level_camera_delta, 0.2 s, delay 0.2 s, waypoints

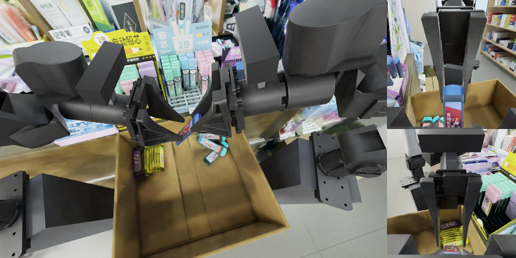R 6 244 149, -93 35 3, 4 1 100, 27. L -33 273 150, 98 19 -4, -4 -2 -100, 44. Camera 519, 0 88 48, 100 0 0

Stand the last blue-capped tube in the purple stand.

R540460510495519493489 L450480500501500500500
